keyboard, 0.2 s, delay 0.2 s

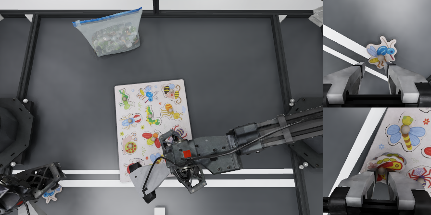R 45 663 40, 5 100 0, -50 2 86, 11. L -311 663 -19, -1 100 1, -84 0 -54, 32. Camera 704, -1 96 29, 100 1 0

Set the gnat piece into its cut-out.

R> d1 f8 w1 l1 x11 L> a4 f8 s1 x6
